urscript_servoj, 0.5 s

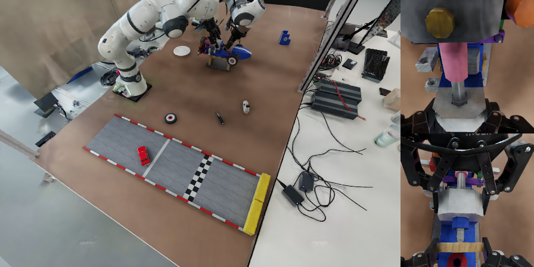R joints 18 56 41 -66 -6 96 -137, 409 15 157, -52 8 -85, -10 98 16, 64. L joints -44 21 -22 -118 55 135 71, 353 8 157, 50 5 -86, -9 100 0, 65. Camera 846 -1128 869, -28 48 -83, 87 49 -2
servoj([0.3202, 0.9784, 0.7138, -1.1515, -0.1116, 1.6748, -2.3897]) # right
rq_move(71) # right
servoj([-0.7623, 0.3607, -0.3800, -2.0573, 0.9608, 2.3648, 1.2421]) # left
rq_move(65) # left

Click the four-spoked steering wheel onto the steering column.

servoj([0.3149, 0.9739, 0.7155, -1.1622, -0.1080, 1.6816, -2.3923]) # right
rq_move(188) # right
servoj([-0.7695, 0.3810, -0.3721, -2.0496, 0.9671, 2.3611, 1.2301]) # left
rq_move(180) # left
